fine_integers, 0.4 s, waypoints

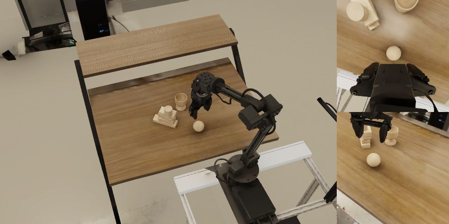R 235 51 111, 0 0 -100, 36 -93 0, 49. Camera -459 407 1049, 60 -21 -77, -33 -94 0
23487,5072,11089,30874,5769,-30,4914

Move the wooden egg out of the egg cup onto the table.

23374,5020,11430,30744,5814,-245,4998
